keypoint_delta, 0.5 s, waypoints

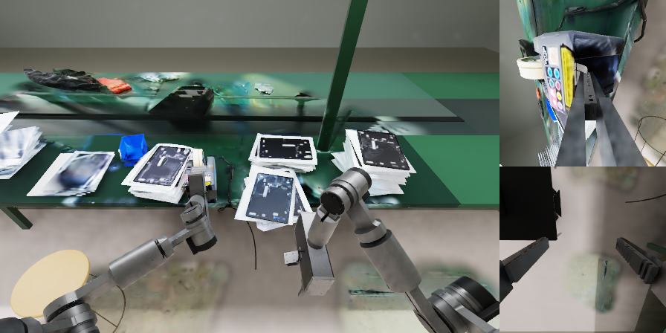R 129 631 281, -7 100 1, 0 -1 100, 75. L -174 639 598, -11 60 80, 8 80 -59, 1. Base. Camera 754, 0 66 75, 100 0 0

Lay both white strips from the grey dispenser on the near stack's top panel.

R500500500500500505501500496 L504500489502496503502504498 B500500500
